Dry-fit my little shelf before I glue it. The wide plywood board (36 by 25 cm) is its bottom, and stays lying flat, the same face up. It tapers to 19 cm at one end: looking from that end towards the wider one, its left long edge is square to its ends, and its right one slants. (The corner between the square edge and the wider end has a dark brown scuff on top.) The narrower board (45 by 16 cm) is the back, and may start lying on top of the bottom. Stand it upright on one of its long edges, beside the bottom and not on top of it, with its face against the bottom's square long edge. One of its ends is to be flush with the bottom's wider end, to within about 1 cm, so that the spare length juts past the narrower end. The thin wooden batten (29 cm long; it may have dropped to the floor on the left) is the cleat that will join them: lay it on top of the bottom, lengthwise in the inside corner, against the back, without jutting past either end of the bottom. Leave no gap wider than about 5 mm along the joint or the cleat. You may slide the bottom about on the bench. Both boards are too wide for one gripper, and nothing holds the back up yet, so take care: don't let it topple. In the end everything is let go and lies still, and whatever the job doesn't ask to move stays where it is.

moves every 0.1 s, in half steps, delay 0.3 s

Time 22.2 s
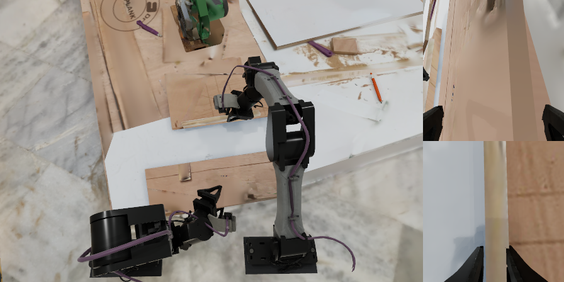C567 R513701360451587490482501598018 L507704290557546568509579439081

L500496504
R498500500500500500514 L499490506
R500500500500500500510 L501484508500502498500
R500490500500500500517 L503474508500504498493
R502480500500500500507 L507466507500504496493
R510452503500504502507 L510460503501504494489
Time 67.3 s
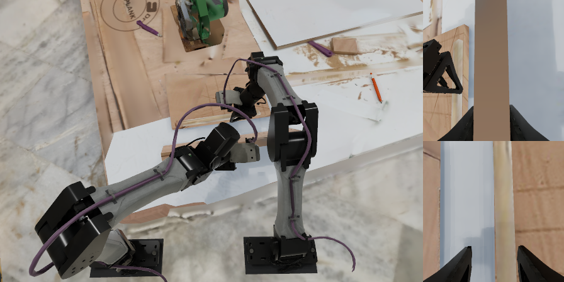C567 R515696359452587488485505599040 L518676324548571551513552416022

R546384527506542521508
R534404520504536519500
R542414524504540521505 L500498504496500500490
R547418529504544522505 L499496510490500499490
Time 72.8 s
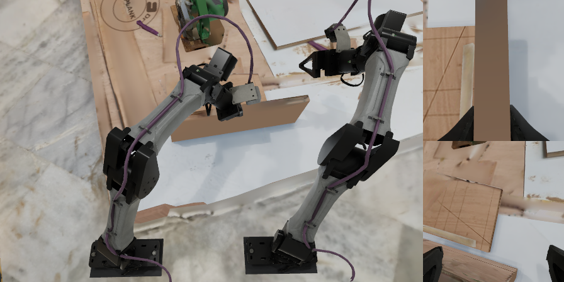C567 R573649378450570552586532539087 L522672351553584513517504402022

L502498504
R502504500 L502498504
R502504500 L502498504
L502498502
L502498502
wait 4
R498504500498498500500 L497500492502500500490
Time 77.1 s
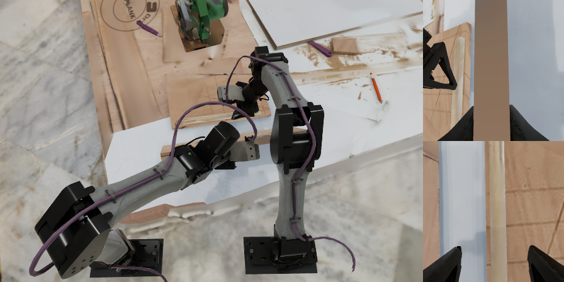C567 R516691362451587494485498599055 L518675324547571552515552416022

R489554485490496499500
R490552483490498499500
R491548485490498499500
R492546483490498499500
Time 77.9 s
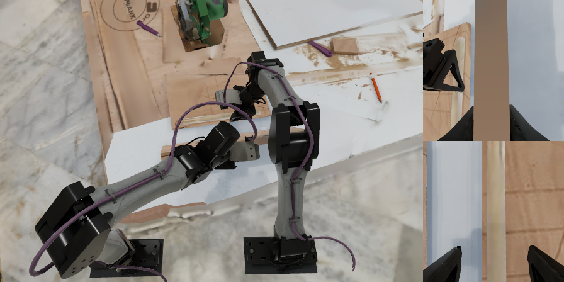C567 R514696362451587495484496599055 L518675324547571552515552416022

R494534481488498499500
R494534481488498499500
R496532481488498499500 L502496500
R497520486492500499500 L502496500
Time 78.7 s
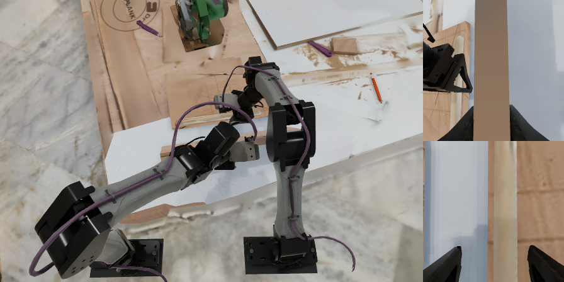C567 R513701360451587491483501599055 L517676324546572552514552416022

R500496498 L502496502
R500496498 L500496502
R500496498 L502496502
R502496498 L502496502
R500496498 L500496502
R500496498 L500496502
R500496498 L500496502
R500496498500500500460 L502496500
R502496498500500500460 L502496500
R502496500500500500463 L500496502
R502496502500498498482
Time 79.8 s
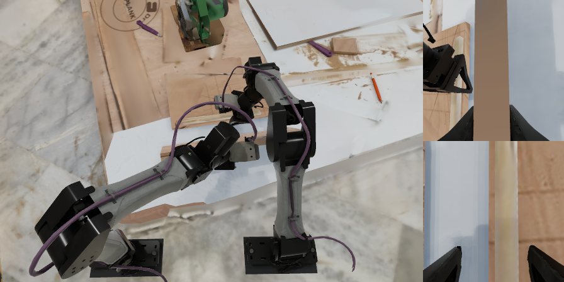C567 R513701360451587491483501599046 L517676324547572552514552415022

R502496502500498498483
R502496502502498500484
R502496504
R501496506
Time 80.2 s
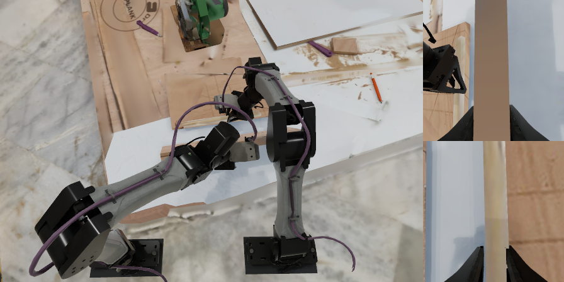C567 R513701360451587490484502599018 L517675324547572552514552416022

R501498506
R501498506
R501496506
R501496506
R499496506
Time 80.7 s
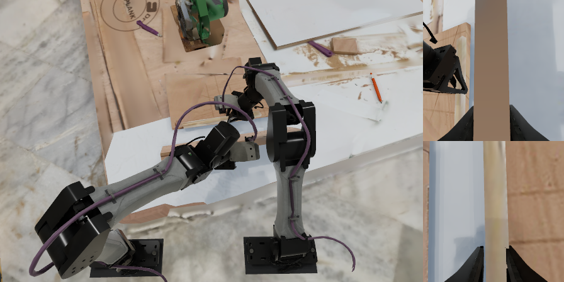C567 R513701359451587490483502599018 L518675324547572552514552416022

R499498506
R500498504
R500498504
R498498504
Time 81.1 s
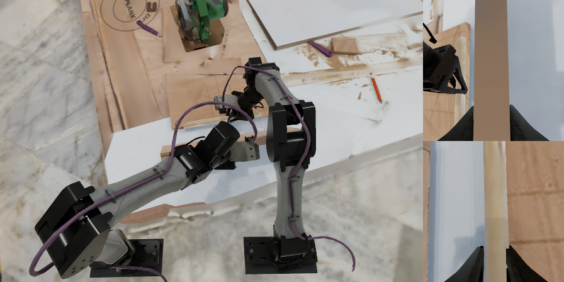C567 R513701359451587490483502598017 L518675324547572552514552416022

R498498504
R500498504
R500498504
R499498506
R497498506
R499498508
R497498508
R498502504
R498506498
R501510494494502499490
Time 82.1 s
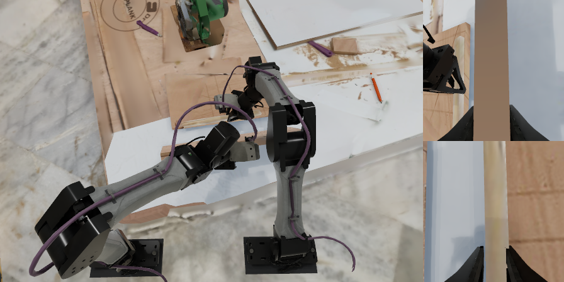C567 R513701360451587491483500598017 L518675324547572552514552416022

R501510494494502499490
R501510494
R501510494
R501510494
R501508494
R501510494
R501510494
R500508496
R500506496
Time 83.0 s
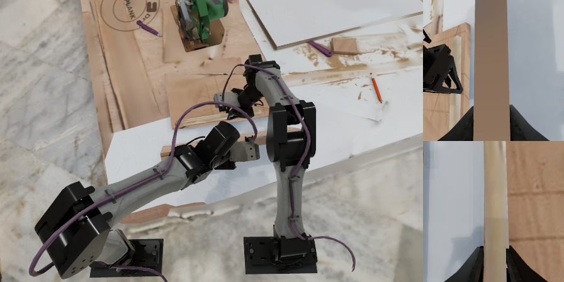C567 R513700361451587492483499598017 L518675324547572552514552416022

hold
hold
hold
R500500500500500500522
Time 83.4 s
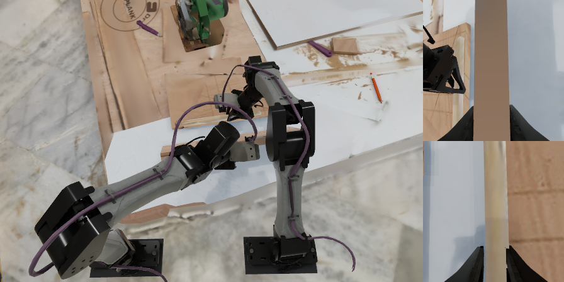C567 R513701361451587491483501599017 L518675324547572552514552416022

R500498500500500500522
R500500500500500500518
hold
hold
hold
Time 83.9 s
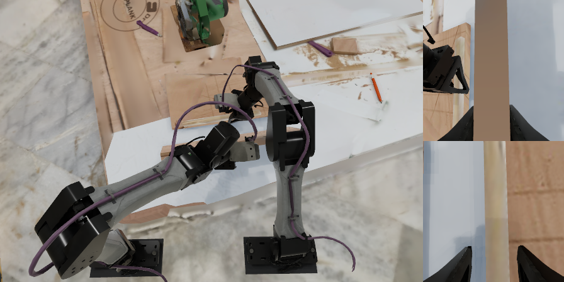C567 R513701361451587491483501599038 L518675324547572552514552416022

R500480500
R502462500
R504434502
R506416503
R504426498
R505446490
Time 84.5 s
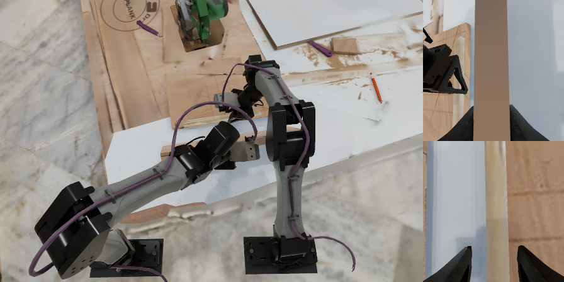C567 R513699361451587490483502599038 L518675324547572552514552416022

R505468486
R505474490
R504474498
R504474502506498501500
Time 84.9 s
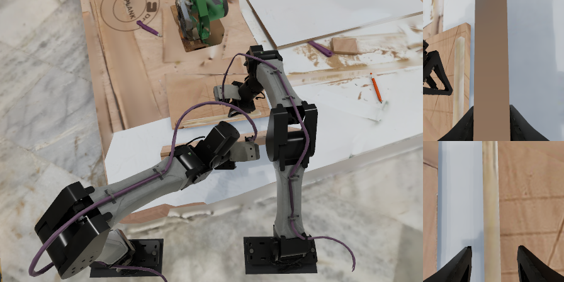C567 R513691362451587490483502599038 L518675324547572552514552416022

R504474504506498501500
R502476504506498501500
R502480502506498501500
R500486500
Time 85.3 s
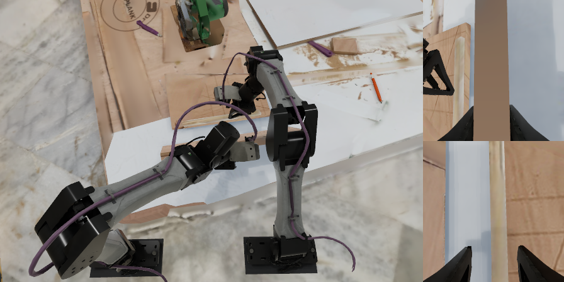C567 R513691360451587488483504599038 L518675324547572552514552416022

R500488500
hold
R500504498
R500508498
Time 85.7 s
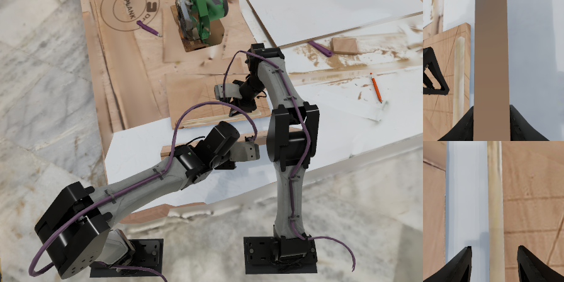C567 R514688361451587490483502599038 L518675324547572552514552416022

R500508498
R500508498
R500508498
R500506498
R500504500
hold
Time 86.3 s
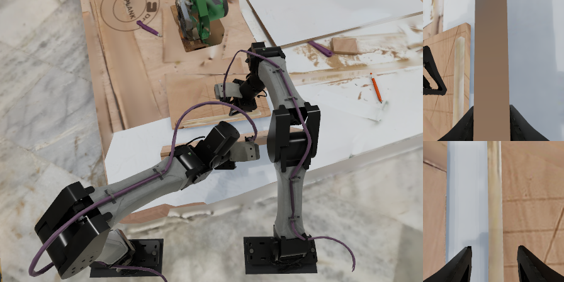C567 R514687361451587490482501598038 L518675324547572552514552416022

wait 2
R508490505500506502500
R517478508500512504500
R533454511497522506510
R545432515497532510510
R537426514497530510506
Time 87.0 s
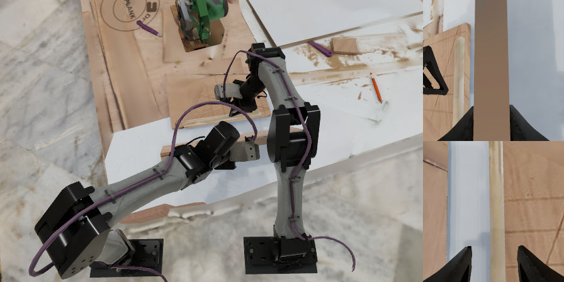C567 R514688361451587490483502599038 L518675324547572552514552416022

R539416514497536514507
R541416514494540518507
R529434507492534515500
R537438512492538517505 L502500504496500500490
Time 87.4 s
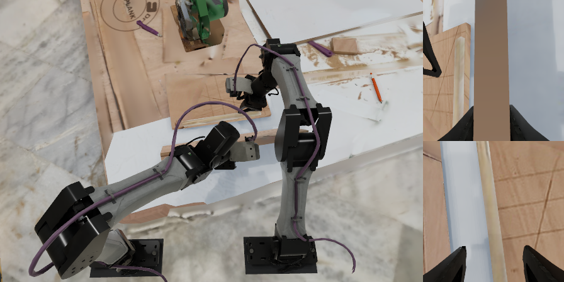C567 R523683363449586496496502600049 L518675324547572552514552416022

R545442515492544519505 L501498510492500499490
R554438518494550521508 L502494520480502496490
R562432522494554521506 L503492534472500495490
R564432525496556522508 L502500544462500494490
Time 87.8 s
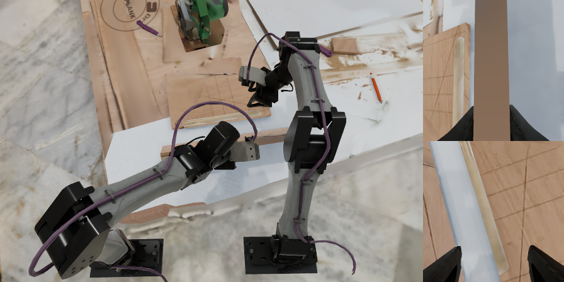C567 R530676366445584503514505599057 L518675324547572551514551415022

R560436526496556524505 L502518540454500497490
R557438530496554524508 L499538530448504501490
R559436530496554524506 L498546518442504500490
R561434532498554522508 L503548512446506500490
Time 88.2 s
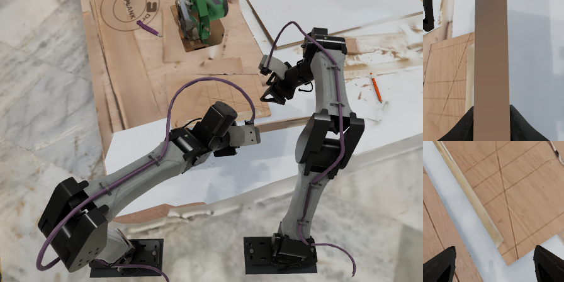C567 R543669368442580515539511591066 L518667332551572547518545412022

R563432535500554522505 L507546513450504499490
R563432535500556522508 L511544513456506500490
R561430534500554520506 L513544511460504500490
R541438528504540517500 L508546499466504501490
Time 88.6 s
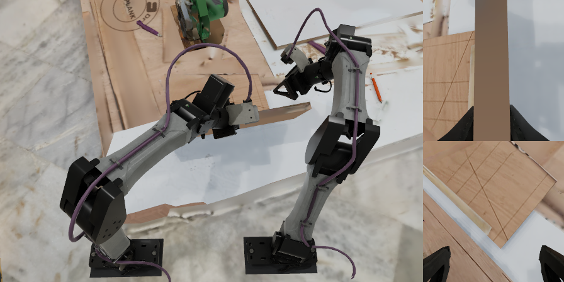C567 R554664371442577527562519576076 L518666341552578535519529406022

R533440528505534515505 L506546497468504501490
R530448523505530515505 L505546494470504501490
R530448525505528513500 L506546499470504501490
R524458523505524513500 L504546498472504501490
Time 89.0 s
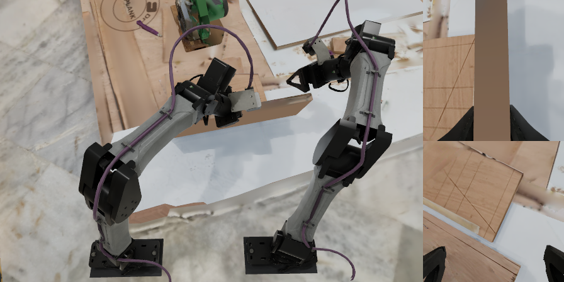C567 R565658374446575539578526558083 L520666347553580528519521404022

R522466520505520511500 L504546496472504501490
R516476518503516510500 L505548494472504501490
R514476520503514508500 L505548492472506501490
R514474522505512507500 L505548492472506501490
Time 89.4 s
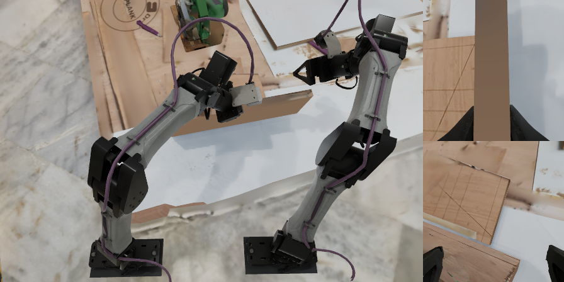C567 R570653375449573545583529547087 L521666350553581526519518404022

R512484519503510506500 L503548488472506501490
R507500515501506508500 L503548488472504501490
R505506513499504508500 L503550488472504501490
R503508512499504506500 L502550484474504501490
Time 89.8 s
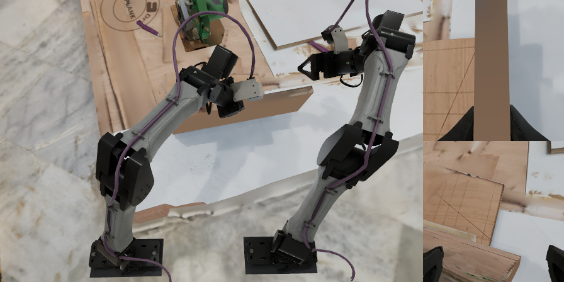C567 R572649376451572550586529542087 L522666353554581524519516403022

R501508512499502506500 L500550480474504499490
R501508514501502506500 L498550476474504501490
R501508514 L498548476476504500490
R501506512 L500548476476504500490
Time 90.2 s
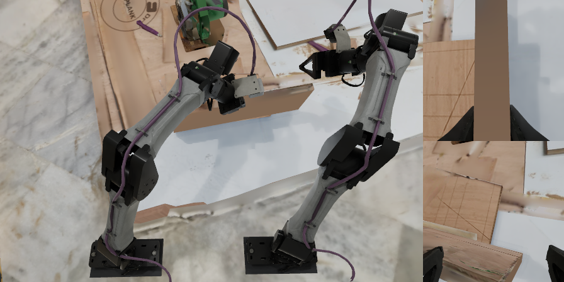C567 R573648376452572550587530540087 L523666355554581523519514403022

R501504508 L500548476476504500490
R502500504 L500546478478504502490
L500538480482504502490
L500520484488502501490
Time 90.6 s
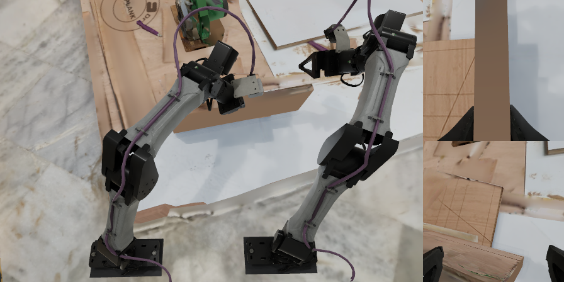C567 R573650378450571551586532539087 L523666355554581521519512403022

L501498492
L501492494
L500492498
L500492498
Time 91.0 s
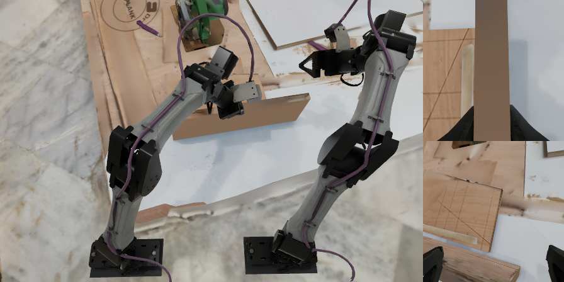C567 R573649378450570551586532539087 L523673352553584513518504402022

L500492500
L500492500
L500492500
L500492500
L500492500
L500492500
L500492500
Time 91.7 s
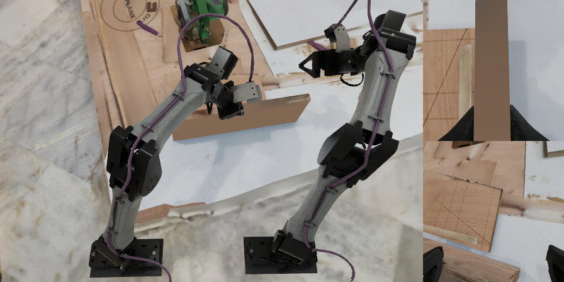C567 R573650378450570551586532539087 L523673352553584512517503402022

L500492500
R498500498500498498500 L499492492506500501490
R494500497 L496494483508500501490
R481508492500488496500 L492494463518500502490
R465512488503478492500 L487496448526498505490
R446516482507464489500 L488496440534498505490
R426522474509454487500 L492496443540498506490
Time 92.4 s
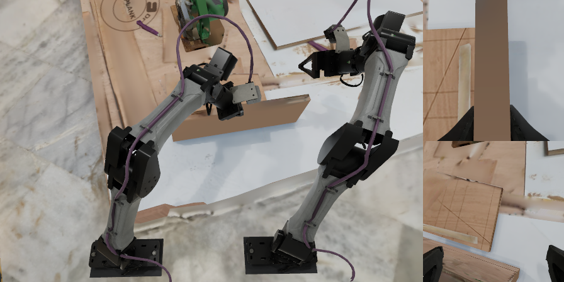C567 R573651378450570550586533539087 L522673351554583513517504402022

R412520471512448485494 L493496455546496507490
R411512469514446483494 L492498465550494507490
R415502469518444484492 L491504473552492507490
R419502468518444484500 L492506479556490508490
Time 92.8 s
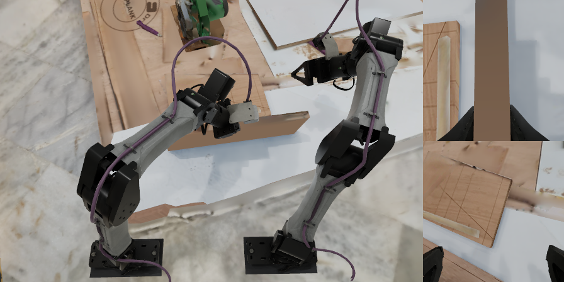C567 R567657376445572542580531551086 L519673337553583519514513402022

R421508466518446484494 L493510485554488507490
R421514464514446483500 L495512491554488507490
R421514464514446481494 L493510505544486506490
R425514466516446482500 L492506515536486506490
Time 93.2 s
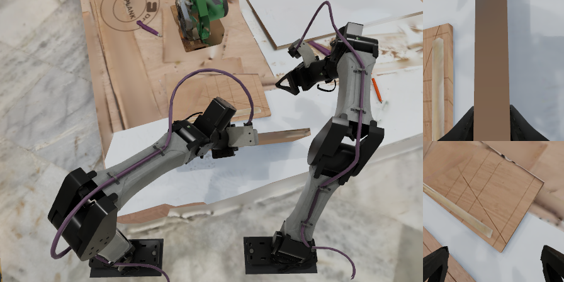C567 R554662373440574531566523572077 L518674325551579532511531406022

R427522462512446479494 L491504527526486503490
R430524461510446479500 L491502529522488502490
R433532465512446479500 L491502529520488502490
R435546465510446481500 L493500525518490502490
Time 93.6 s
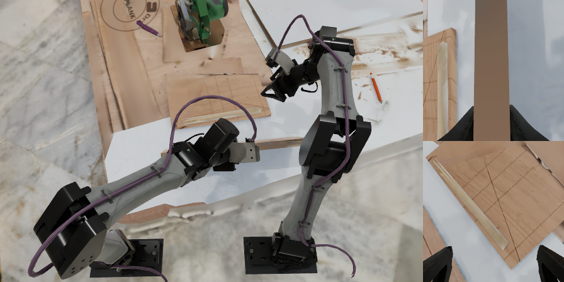C567 R541666369438576519546515588070 L518675321550575543510544411022

R443564470506448481500 L493500525518490502490
R448574479506450481500 L493500525516490502490
R463568486504460482500 L494500523514490501490
R465582486502460482500 L496498520512492501490
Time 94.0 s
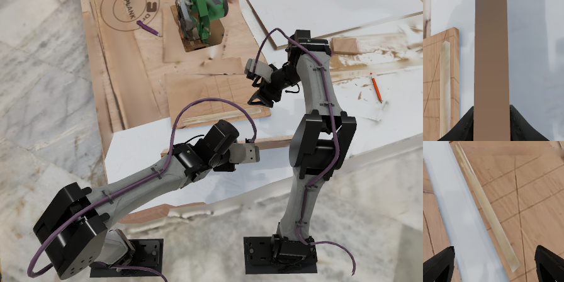C567 R529671365439579508522507597067 L518675321550574545511546412022

R465586486502460482500 L496496516510494501490
R471574487502466484500 L499496514506496501490
R471578485499470486500 L501494510
R475574485499474488500 L503494506
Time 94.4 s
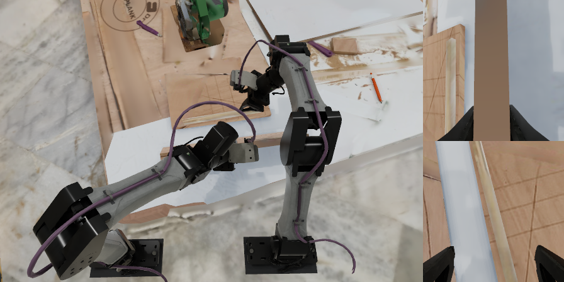C567 R522678363444583500503502600067 L517676323548572549513550414022

R483564488499480488500 L504496504
R487564491497484490495 L504496504
R491560491497490492495 L504496502
R493558491497492494500 L504496502
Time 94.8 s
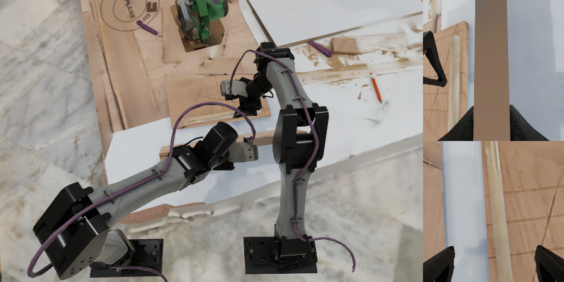C567 R516687362447585495489500599067 L517676324547572551514551415022

R495550489495494493500 L504498502
R495544491497494494500 L504496502
R493540491497494494500 L504498502
R493542487495496493500 L504498502
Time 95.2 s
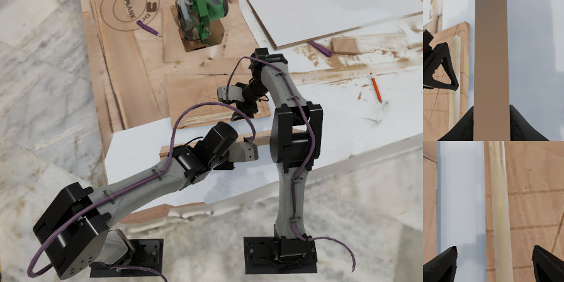C567 R515692362448585493486499599063 L517676324547572551514552415022

R493542487495496493500 L504496502
R495540487493496493500 L504498500
R495536489493496493500 L504498500
R495534489493496493500
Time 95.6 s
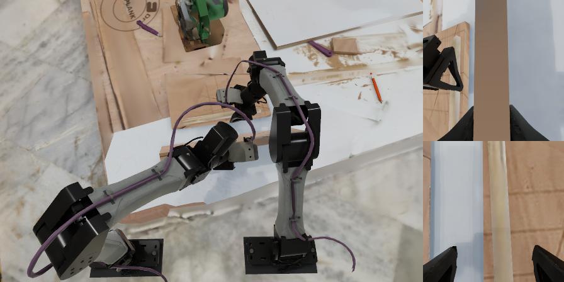C567 R514695362448585494485498599063 L517676324547572551514552415022

R497532488493498493500
R497528488493498493500
R499526486493498493500
R499524486493498493500
